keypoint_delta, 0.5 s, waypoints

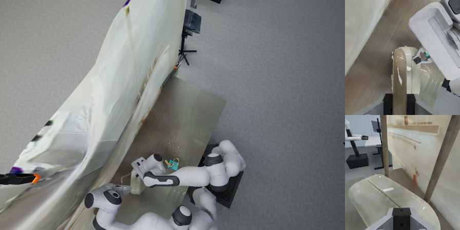R -274 1187 -213, -62 58 -52, -64 0 77, 0. L -355 1072 -261, 25 97 0, 97 -25 0, 14. Camera 1485, 0 97 23, 100 0 0

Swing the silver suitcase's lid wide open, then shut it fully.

R513525503508499491506499490 L492506505484504498512497498
